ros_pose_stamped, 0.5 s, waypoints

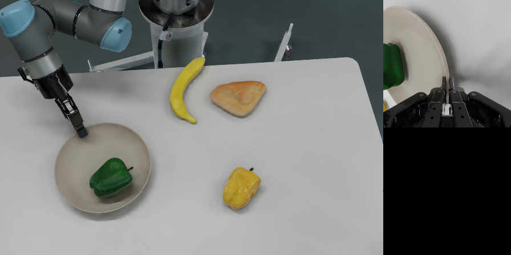R 544 -120 38, 40 41 -82, -58 -58 -57, 5. Camera 962 214 970, -45 -7 -89, -18 98 1
pose: {position: {x: 0.5443, y: -0.1204, z: 0.0379}, orientation: {x: -0.881, y: 0.366, z: -0.113, w: 0.278}}
gripper: {position: 0.0051}

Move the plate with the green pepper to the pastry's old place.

pose: {position: {x: 0.5372, y: -0.0728, z: 0.1150}, orientation: {x: -0.881, y: 0.366, z: -0.114, w: 0.279}}
gripper: {position: 0.0002}
